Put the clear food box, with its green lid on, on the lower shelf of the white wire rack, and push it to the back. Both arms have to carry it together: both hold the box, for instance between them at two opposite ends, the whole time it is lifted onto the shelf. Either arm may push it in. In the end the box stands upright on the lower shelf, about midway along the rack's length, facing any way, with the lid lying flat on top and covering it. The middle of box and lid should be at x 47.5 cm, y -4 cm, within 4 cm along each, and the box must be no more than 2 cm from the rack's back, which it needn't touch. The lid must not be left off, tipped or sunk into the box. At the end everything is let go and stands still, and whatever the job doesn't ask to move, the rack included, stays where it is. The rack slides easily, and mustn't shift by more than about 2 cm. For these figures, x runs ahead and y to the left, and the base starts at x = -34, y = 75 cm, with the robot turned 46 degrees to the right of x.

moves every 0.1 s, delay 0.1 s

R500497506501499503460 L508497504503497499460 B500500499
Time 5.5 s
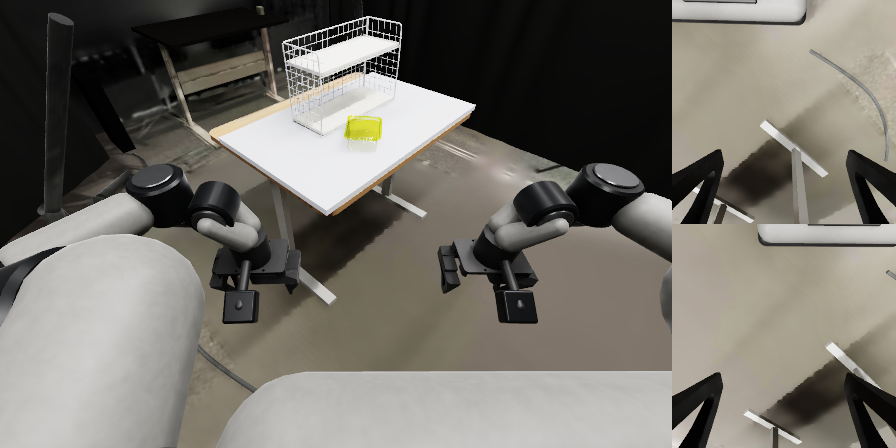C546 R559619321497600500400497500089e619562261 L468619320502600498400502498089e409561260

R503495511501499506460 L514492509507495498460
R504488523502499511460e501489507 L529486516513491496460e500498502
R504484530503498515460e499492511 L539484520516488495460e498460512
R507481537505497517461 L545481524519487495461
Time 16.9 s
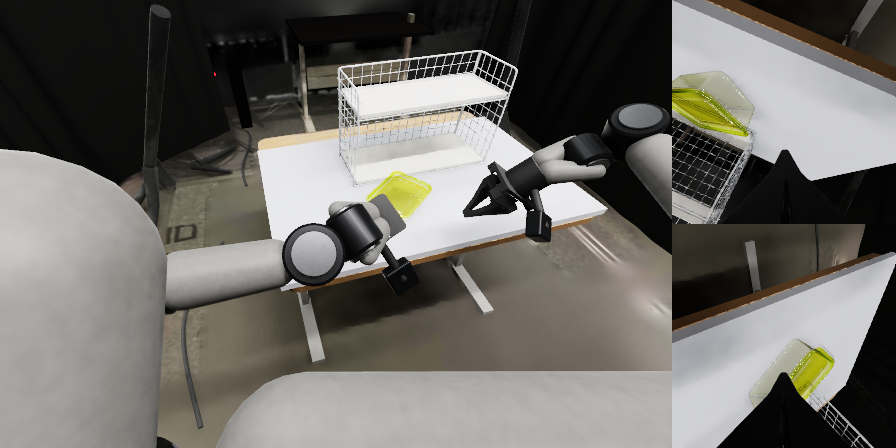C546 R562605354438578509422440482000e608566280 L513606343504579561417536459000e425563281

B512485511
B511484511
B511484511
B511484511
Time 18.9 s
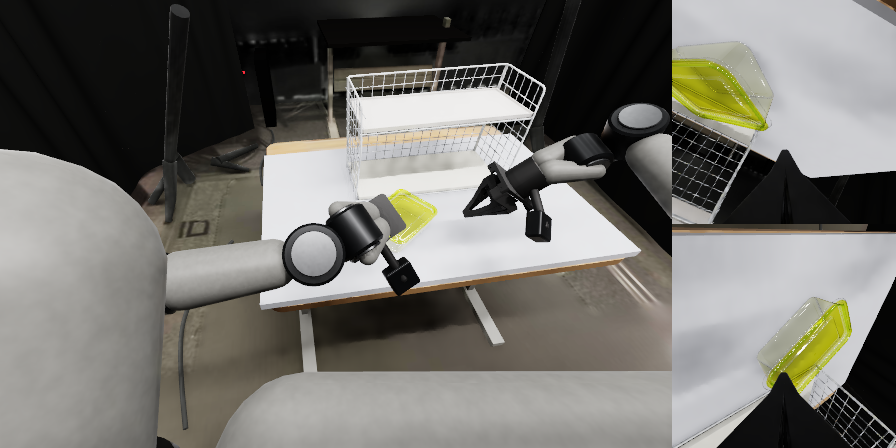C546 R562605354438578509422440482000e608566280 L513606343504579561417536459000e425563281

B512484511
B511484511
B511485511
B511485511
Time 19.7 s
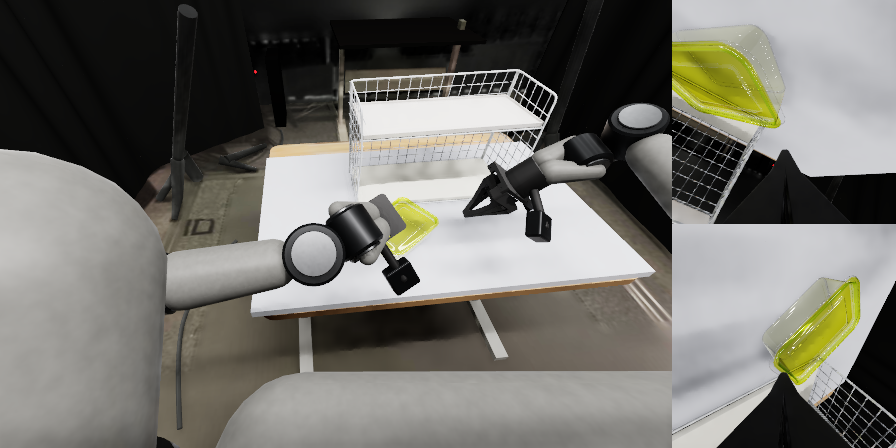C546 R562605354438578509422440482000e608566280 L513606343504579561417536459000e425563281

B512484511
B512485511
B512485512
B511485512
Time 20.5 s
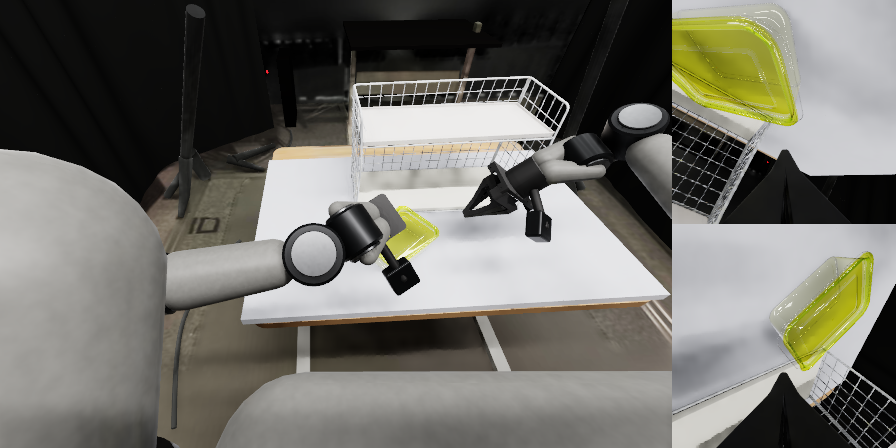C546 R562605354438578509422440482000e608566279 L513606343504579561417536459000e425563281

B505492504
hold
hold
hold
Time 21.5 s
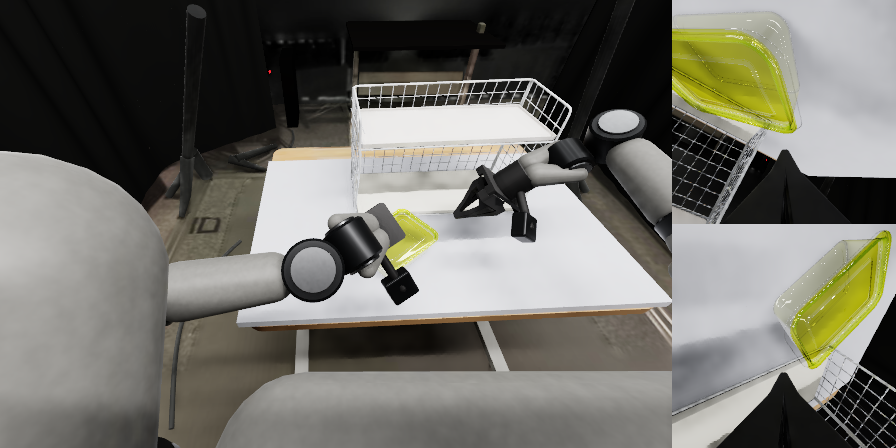C546 R558610358439579508421441484000e604569283 L513610339505579561416537459000e425564279

R479520522 L495523486
R486523514 L496524494
R490525505 L498529494
R496523500 L499525497e503505501
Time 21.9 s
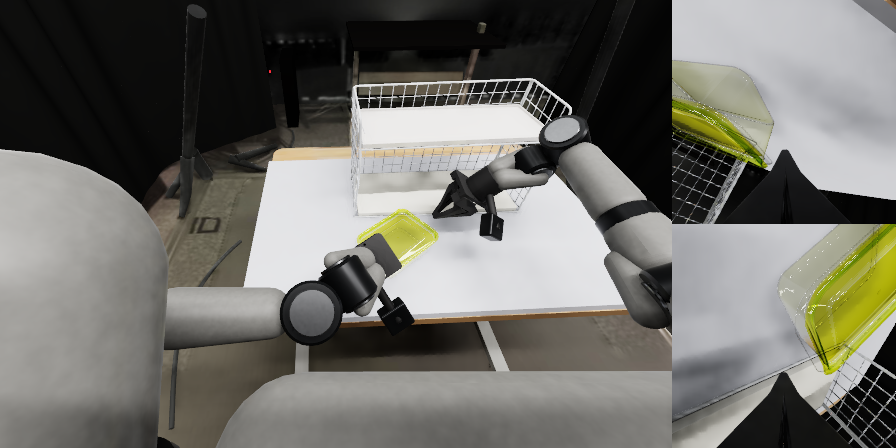C546 R552618366439579509421441483000e595574289 L511619334504578562416536460000e424564278

R498518500e506494498 L502519497e504502503
R500509502e507491499 L502509499
R505500503 L501501502
R505494506
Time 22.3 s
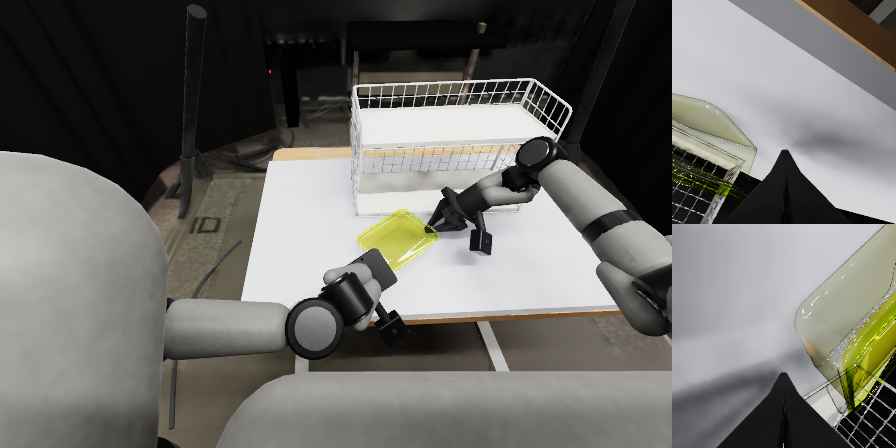C546 R550626364438578507422440483000e595574289 L511626333504579562416536459000e426565278

R502497503
R502499502
R502499502
R501499502
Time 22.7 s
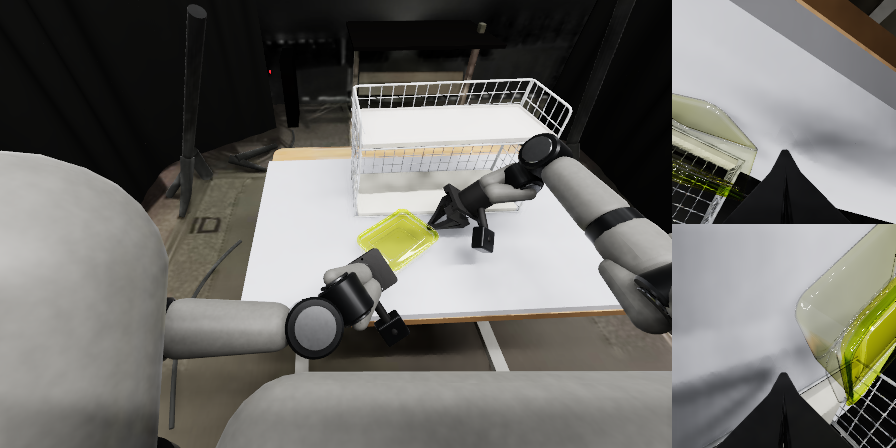C546 R551625365438578507422440483000e595574289 L511626333504579561416536459000e426565278

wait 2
R495500496501501500500 L507500505500501499500
R489499492 L513500509
R484502485e512497490 L516500512
R483506483e516490490 L517501510
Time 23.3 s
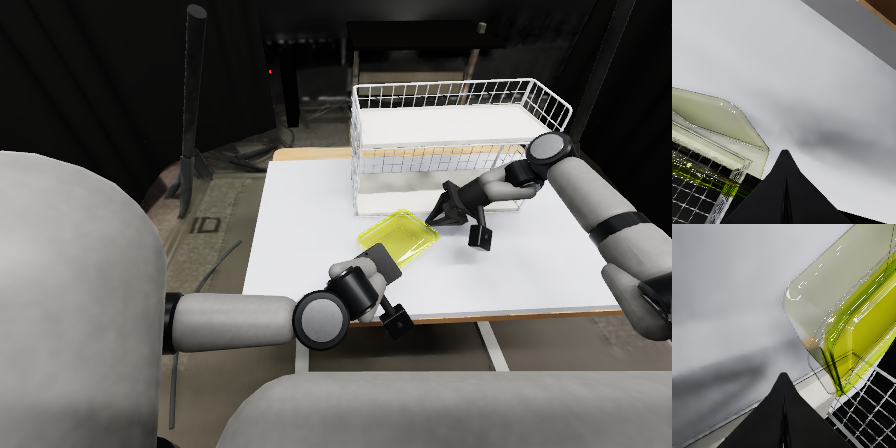C546 R548623364438578511422440483000e596575287 L514625336506578562417538460000e428567280

R492503488 L513501509
R490498490 L514499507
R485499491 L509499503
R483501489498497503500e501499500 L507498501
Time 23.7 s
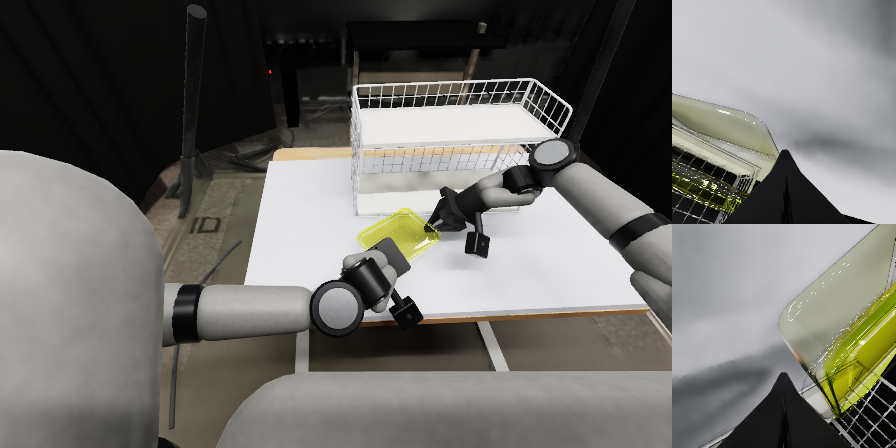C546 R549624363442581514418444486000e601571285 L518626339504579561417536459000e431569283

R481496489498496504500e502494501 L506492500
R482490488497496504500 L506487500
R481481489498496505500 L506480500
R483477491499496504500 L508471502502502499500
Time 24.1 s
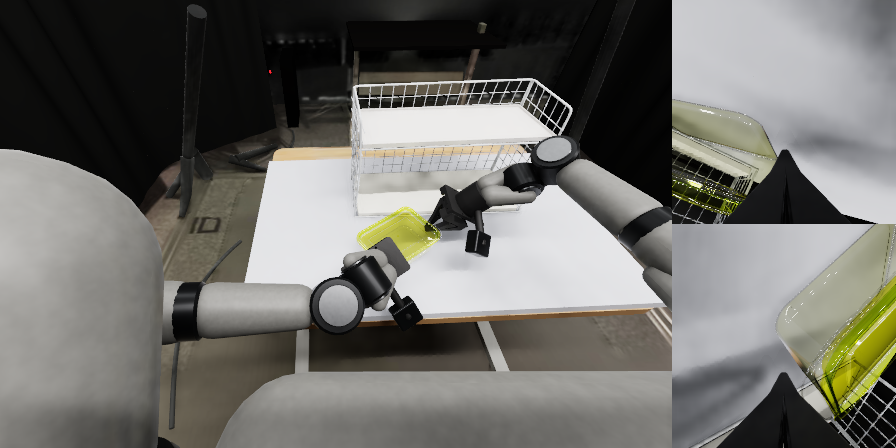C546 R549622362443581513418444487000e603568285 L517626338503580560416535457000e431568283

R484480492499496504500 L509471503502502498500e500485508
R483485491498496504500 L508476503502502498500e500485507
R483493490498496504500e500492502 L507484502503502498500
R483498490498496504500e499496502 L507489502503502498500
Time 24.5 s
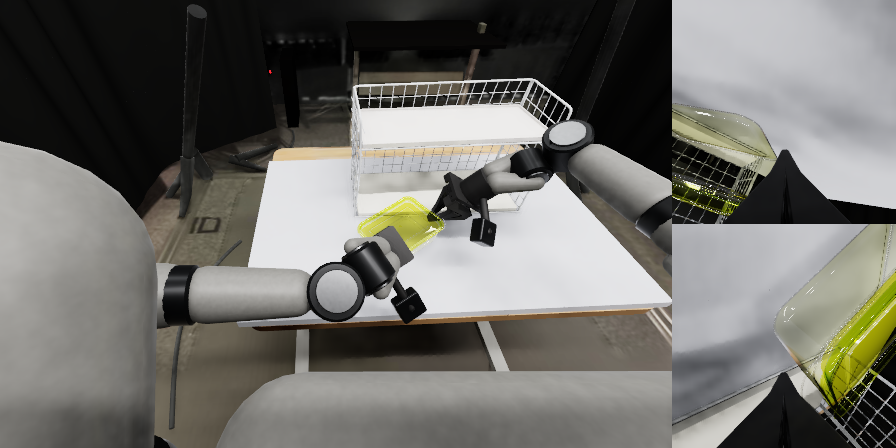C546 R548615363443581514418444487000e605563285 L517619339503581559416534458000e430564285

R484500490498496504500 L508490502503501498500
R484500490498496504500 L509490502503502498500
R484500490498496504500 L509490502503502498500
R484500490498496504500 L509490502502502498500
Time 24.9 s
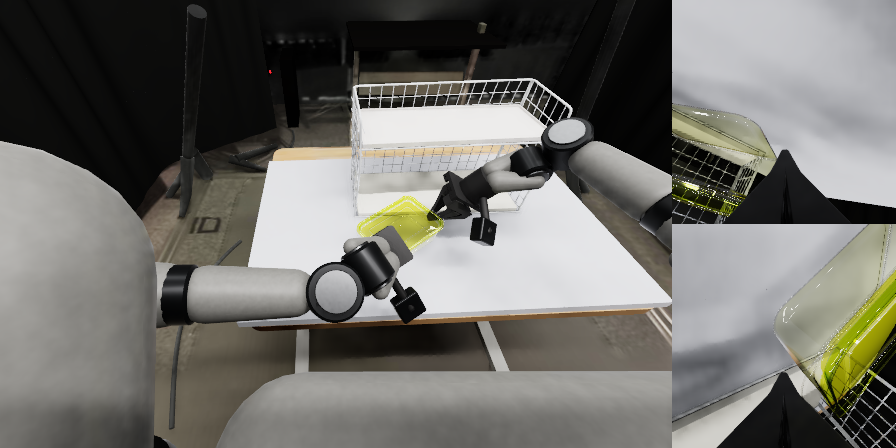C546 R548615362443581514418444486000e605561285 L517619338503580559416534458000e430563285

R484500490498496504500 L509490503502502498500
R484500491498496504500 L509490503503501498500
R484500491498496504500 L508490503503501498500
R484500490498496504500 L509490502503502498500
R484501490498496504500 L508491502502502498500
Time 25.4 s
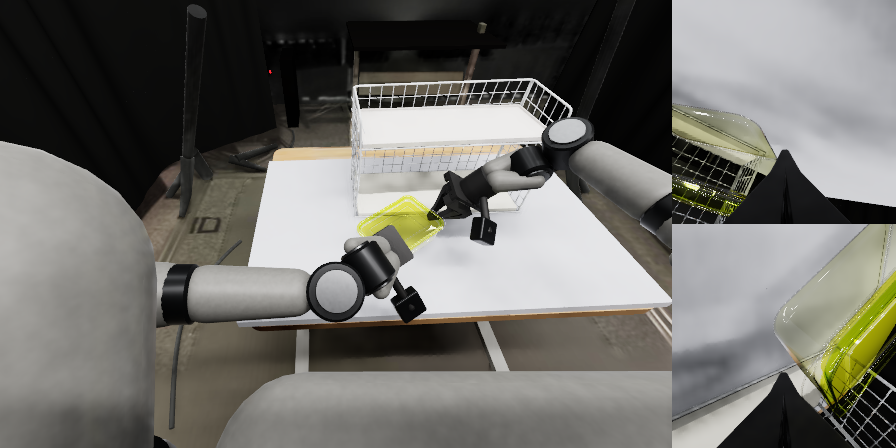C546 R548615363443581514418444486000e605561285 L517619339503580559416534458000e430563285

R484501490498496504500 L509491502502502498500
R484501490498496504500 L508491502503502498500
R489501493498498504500 L510490505503504498500
R495501495498500504500 L511490507503506498500
R503501498498504504500 L516490515503509497500
R507501500498507504500 L519492520502511498500
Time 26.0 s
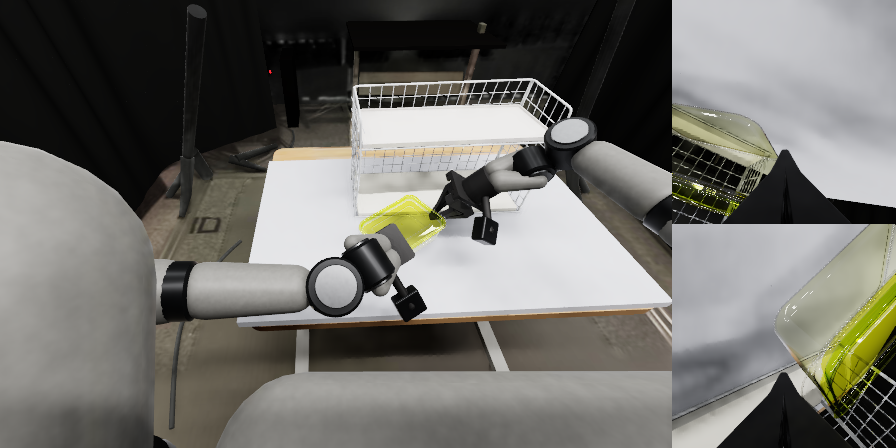C546 R550615363443581516418444488000e606561284 L518619340506580559414534461000e430563286

R513502501498510504500 L523493524502514498500
R517502502498511503500 L527493525502515498500
R517502503499511503500 L528493527502516498500
R516501504499512502500 L529493526502516498500
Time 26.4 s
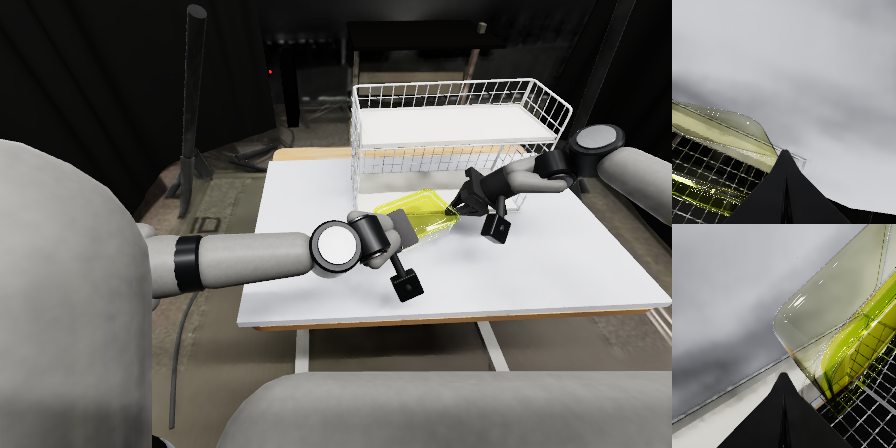C546 R560615367445580525418443503000e610558280 L525618350516580558409535477000e433561289

R516502504499512503500 L530493526501516498500
R515502504499511503500 L531494524501516498500
R513503505499511503500 L531494524501515498500
R512503507499510502500 L530494524501515498500
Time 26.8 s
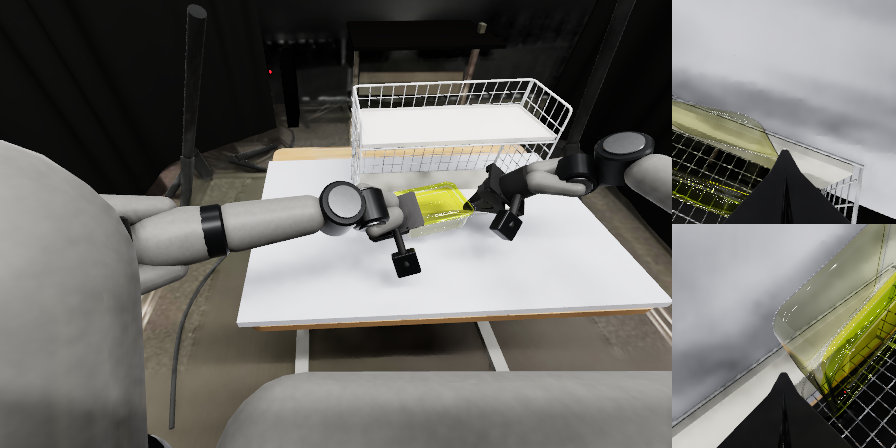C546 R571615371451579536421442519000e613556276 L533618362528580554407535496000e439560295

R510502510499509502500 L529495525501514498500
R509503512499509502500 L529495524500513498500
R504505518500507502500 L525498525500510498500
R497506524500504503500 L519499527501508499500
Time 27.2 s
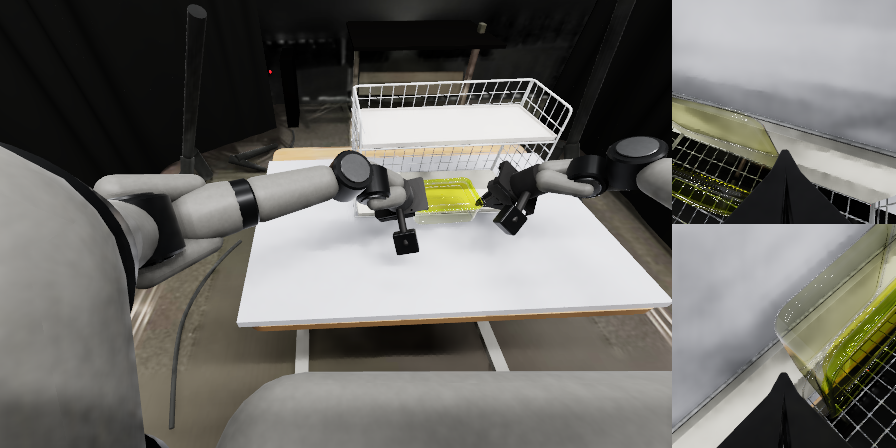C546 R579616376457580543425442532000e613556276 L540619374537579548407536510000e449559301

R490509523 L513505521501505499500
R486511519501498502500 L510508515501503499500
R485510513501497502500 L509510507
R485509507500497503500 L508509503
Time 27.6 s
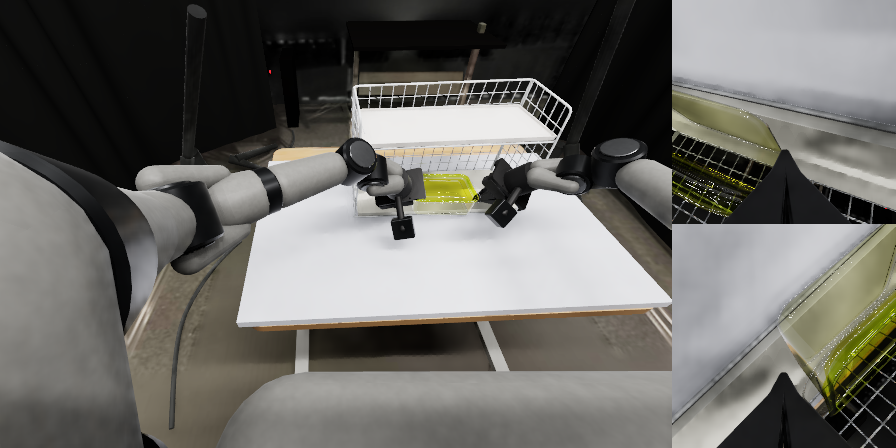C546 R581621384459580545426442535000e608561282 L541621384538579548408536515000e457559305

R493504503500497503500 L503506497
R499501501500497503500 L497502495
R505500500 L490500494
R511499501 L483501496
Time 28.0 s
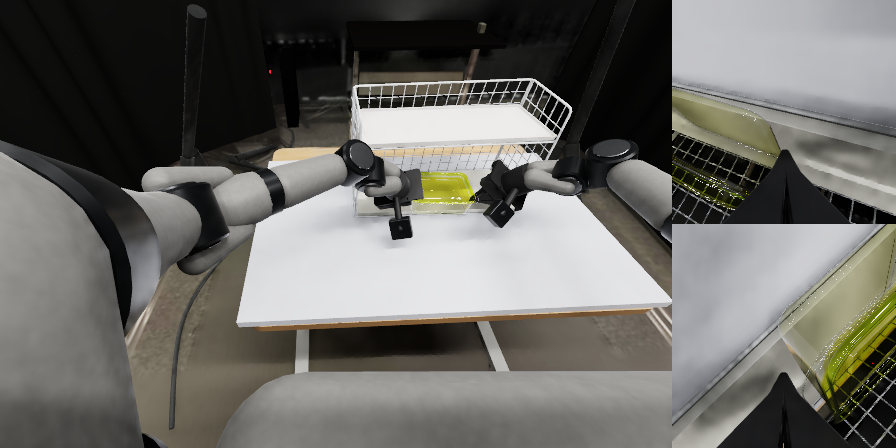C546 R581622386456579544427441533000e605562286 L541622384541578548409538517000e458560305

R508499500 L485504498
L492505498e495505497
R495501499 L499503496e498506498
R495501499 L501502497
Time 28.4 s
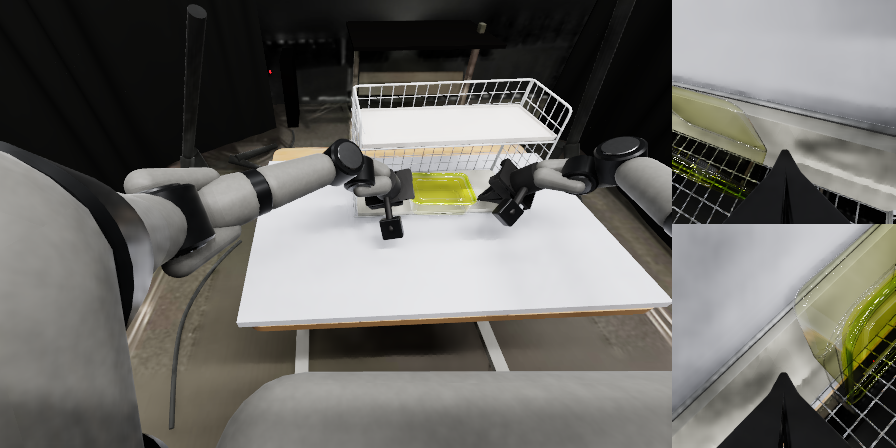C546 R585622386456579544427441534000e604562287 L537621384541578548409538516000e455560304

R494501499 L498505497
R497501499 L498506498
L498505498
L499503499
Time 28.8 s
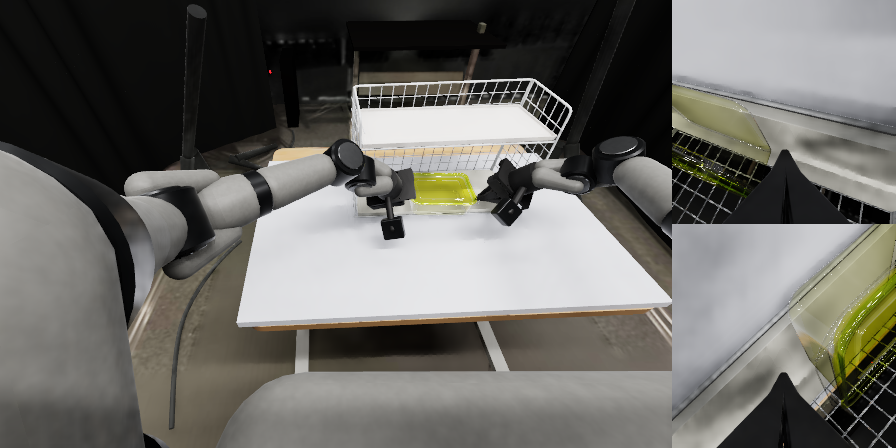C546 R584621386455578544427440533000e604562287 L538622384541578548409538517000e455560304

hold
hold
hold
R500501493503498498500 L499500493501499499500
R501500487505496497500 L499499486501498499500
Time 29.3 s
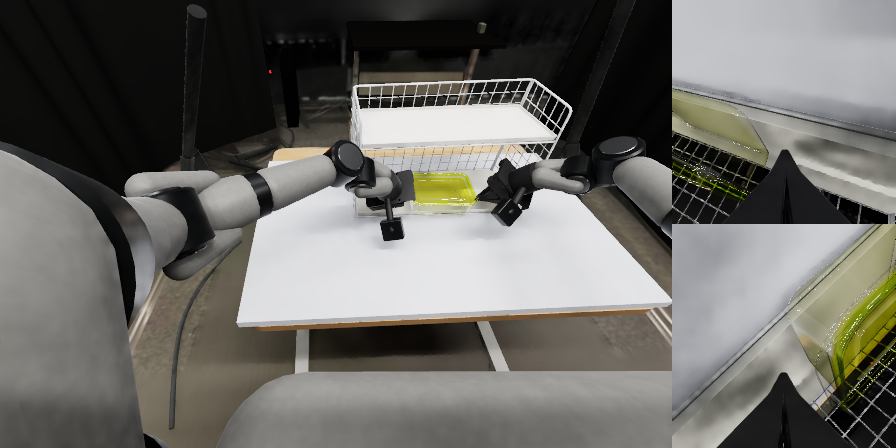C546 R583621386455578544427440532000e605562286 L538622383541578548409538517000e454561303

R506502476508494495500 L498500476502496498500
R511504469511493493500 L495501472503494497500
R510506464511491491500 L496502468502495496500
R509506464510491492500 L496502470502495497500
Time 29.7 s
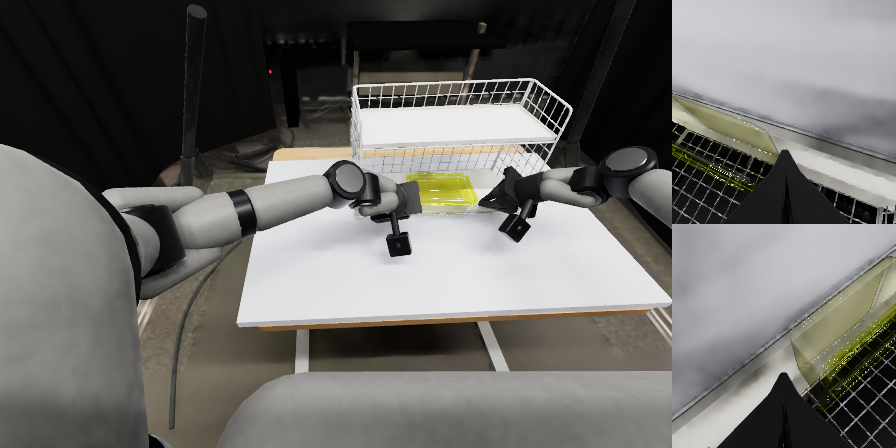C546 R583620377455574550420441514000e613561275 L539621373541575552409540515000e447563299

R498504474510491492500 L505501481504494497500
R488504483511492492500 L517501489504495497500
R474502492511491494500 L529500496503496496500
R469503495510491494500 L537498499503496496500
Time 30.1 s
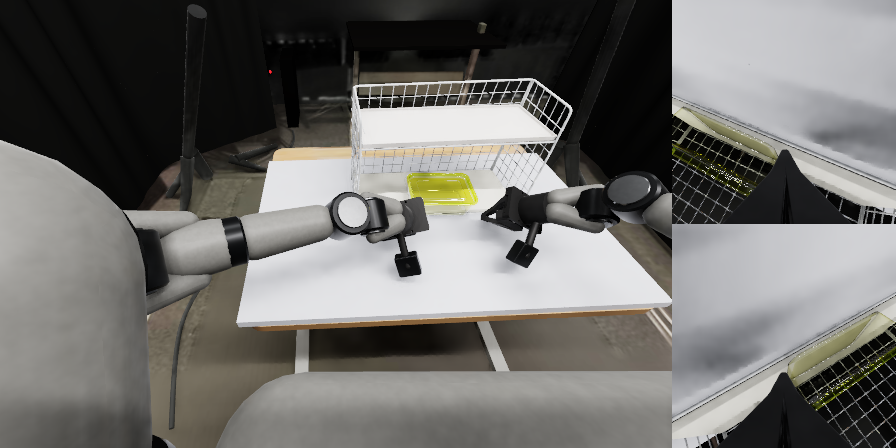C546 R579620368456570556414450495000e618558266 L541622366539571559410542510000e444567296

R477503506507494496500 L529498510502497497500
R482502515505497498500 L517501517501498498500
R492502522 L505499525e515506505
R497498525 L502499525
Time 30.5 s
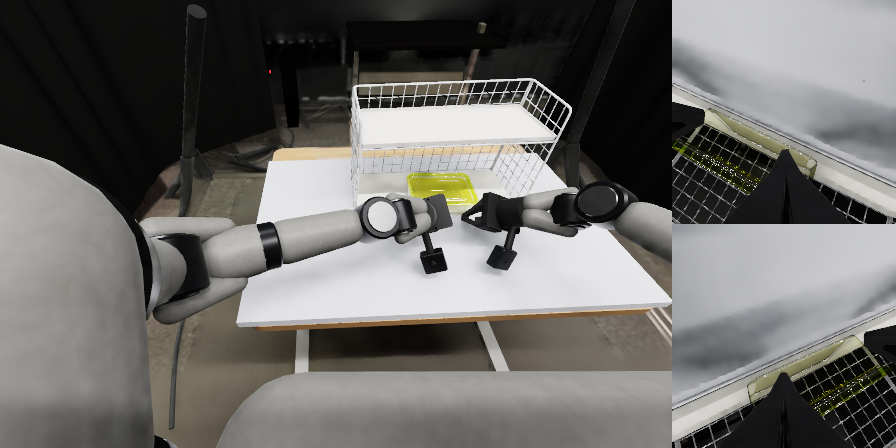C546 R570622371454567558412455483000e616563267 L550622370538568562411544507000e453571298

R499498526 L502499523
R496497526 L503498523
R496498525 L502497525
R497498525 L502495525
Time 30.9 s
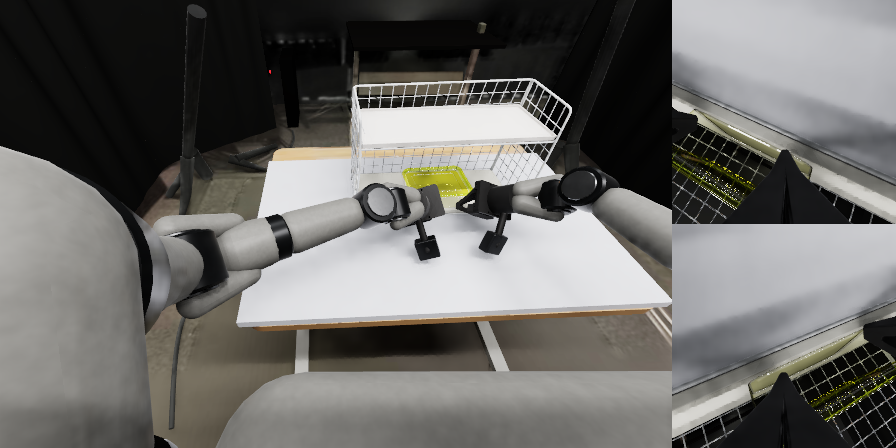C546 R570622381455567559412456483000e611567274 L550624379538568562411544506000e457572300

R497498523 L503494523
R496498520 L503494520
R497498511 L503495511
R498498504 L503495505
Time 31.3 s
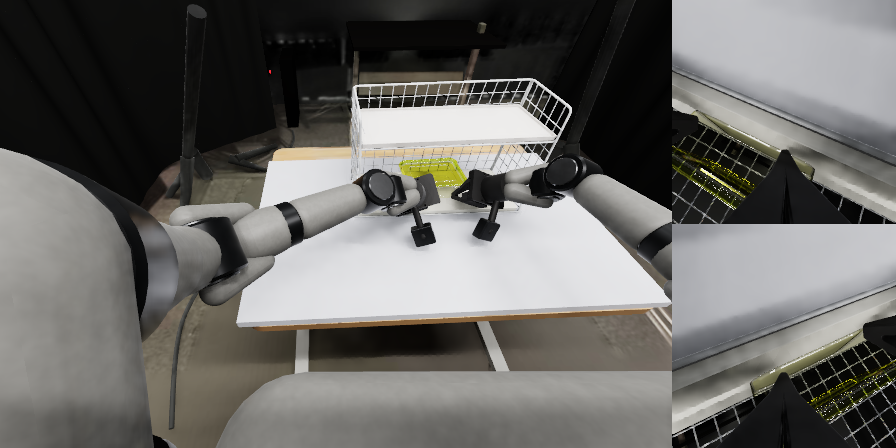C546 R570621389455567559412456483000e605569281 L550623387538568562411545506000e462570302

L503496502
L502496502
L501497502
L501496502
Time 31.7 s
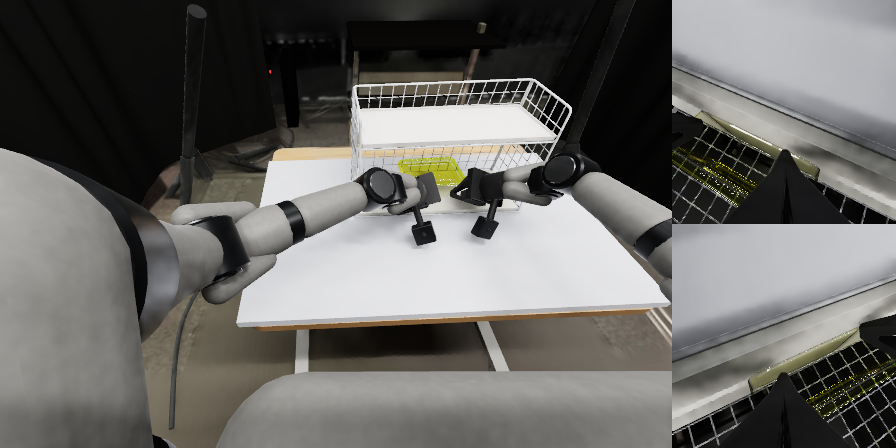C546 R569621389455567559412456483000e605569282 L550623387539568562411545506000e462570302

L500498502
hold
hold
hold
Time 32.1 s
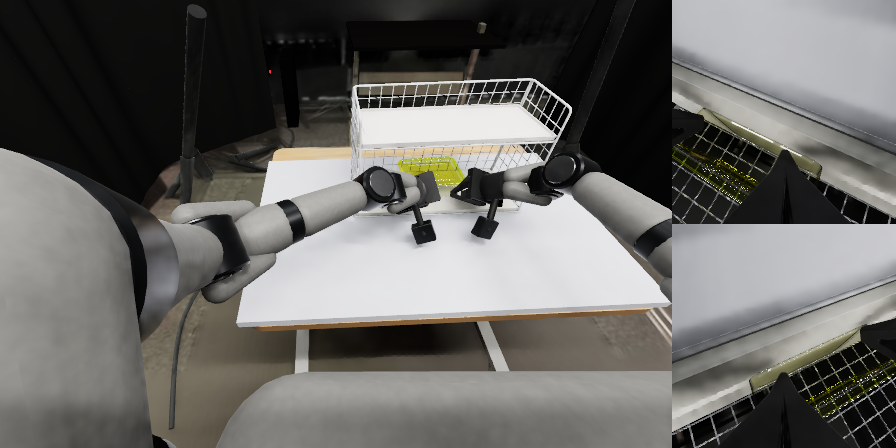C546 R569621389455567559412456483000e605568281 L550622388539568562411545507000e462570302

hold
R501499490 L500498490
R502498481 L500497481
R512495466 L494496464
R522494457 L485496455
R531490455499501498540 L475495453498499501540
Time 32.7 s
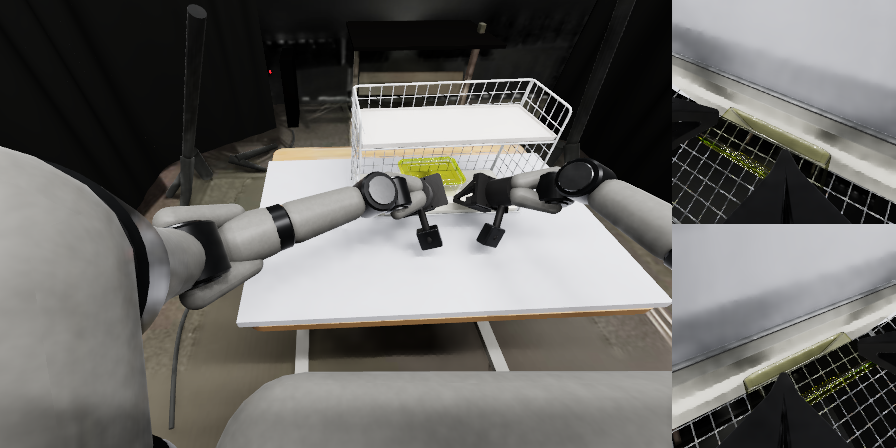C546 R570618380453566559413454482000e611565274 L551618378541566563412546510000e455570300

R534489457499501498540 L469492457498498501540
R527490469500501499540 L473494469498498502540
R519494477499500499540 L481498478498498502540
R507498488499500500540 L489502489499498501540e490502493
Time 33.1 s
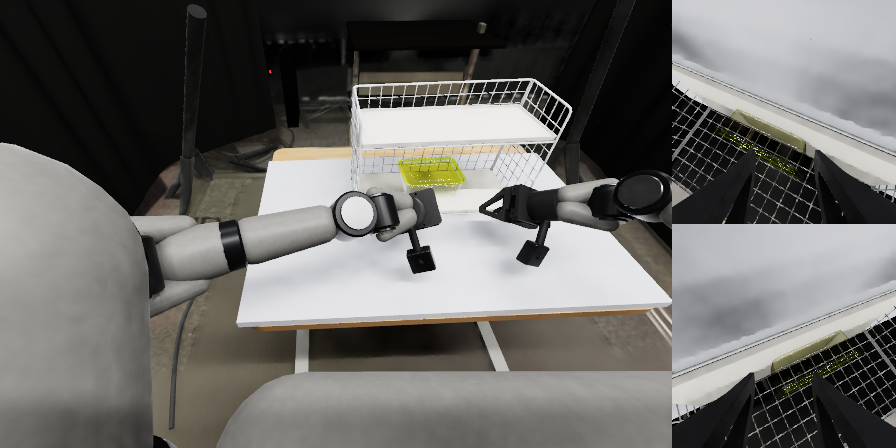C546 R581614366455567559412456483049e621552262 L542614363541567563411545509049e442568294

R501499496500500500534 L496501494499499500533e496504496
R498499500501500500518 L497504498499499501516
R497499500501500500506 L499503498499499501506
R498499500 L499503498
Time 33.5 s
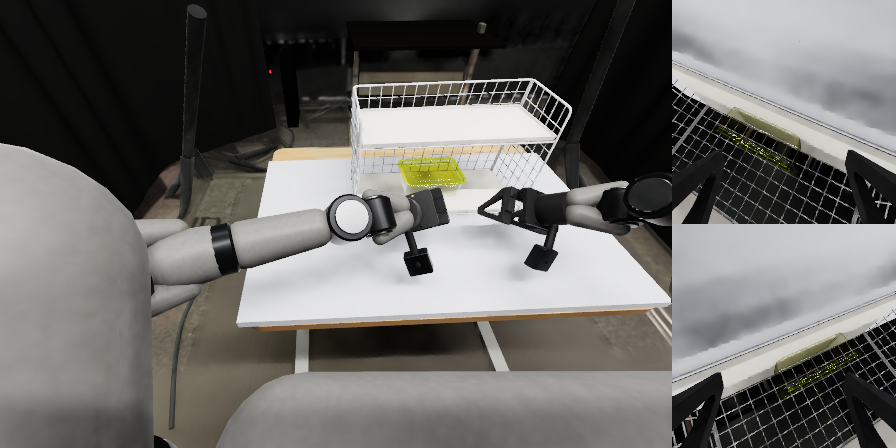C546 R582614364455568558412456483089e622548261 L541613362540566563411546508088e440568293

L498503498
L499502498
hold
hold
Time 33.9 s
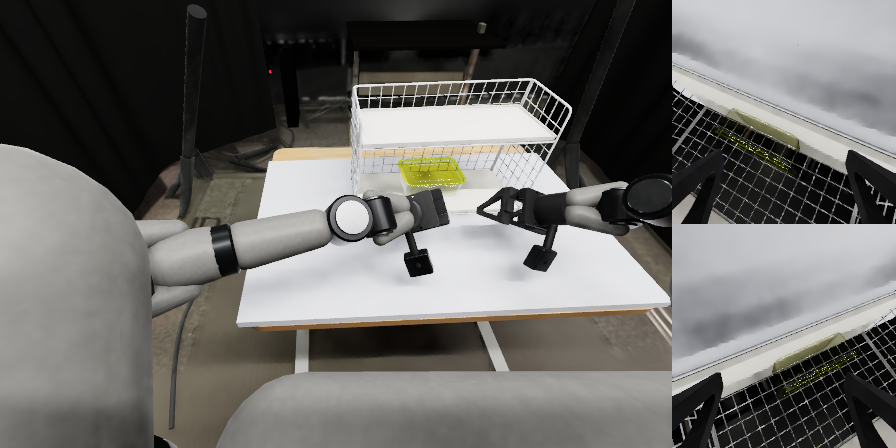C546 R582614364455567558412456483089e622548260 L541613361539567563411545508089e440568293

hold
hold
hold
hold
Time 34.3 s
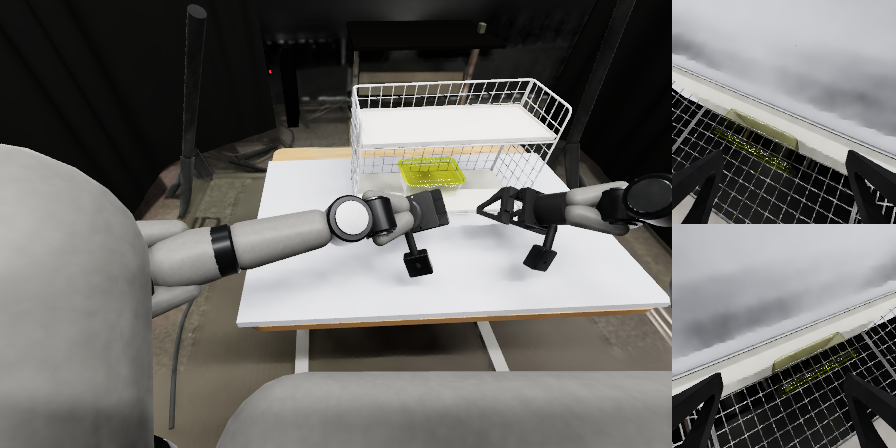C546 R582614364455567559412456483089e622548260 L541614361539567563411545507089e440568293

hold
hold
hold
hold
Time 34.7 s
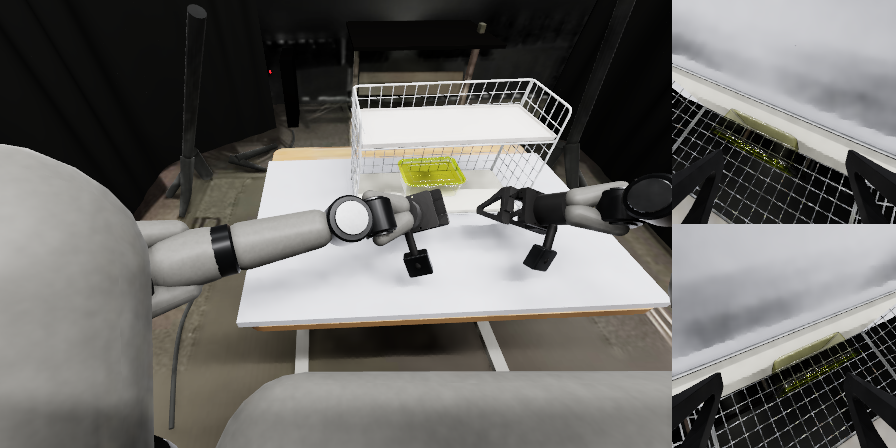C546 R582613364455567559412456483089e622548260 L541614361539567563411545507089e440568293

hold
hold
hold
hold
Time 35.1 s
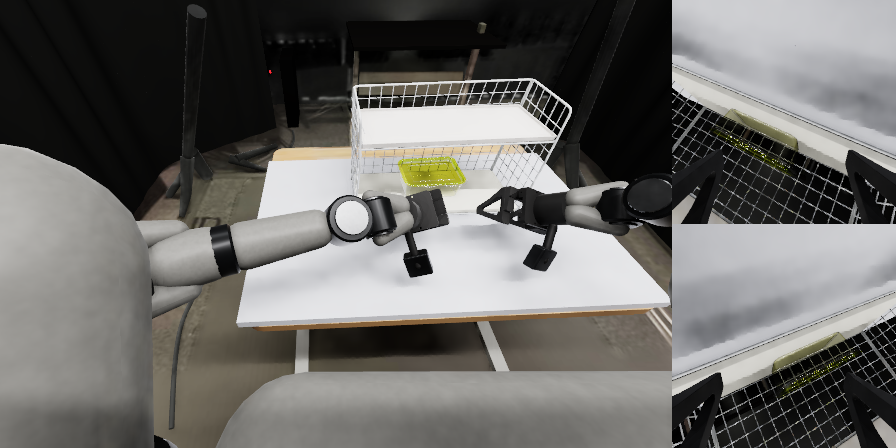C546 R582614364455567559412456483089e622548260 L541614361539567563411545507089e440568293

done
